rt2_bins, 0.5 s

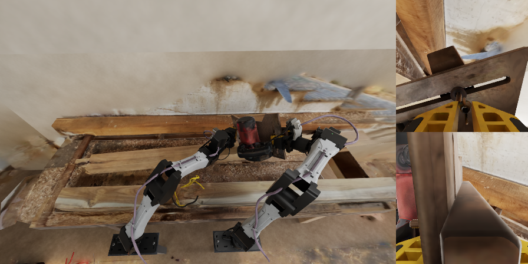R 368 -418 301, 72 58 -39, 59 -80 -9, 32. L 474 -265 206, 74 -65 -16, 32 14 94, 11. Camera -61 -54 871, 63 -1 -78, -3 -100 0

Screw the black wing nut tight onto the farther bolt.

0 128 128 128 128 128 128 255 132 122 127 128 128 128 255
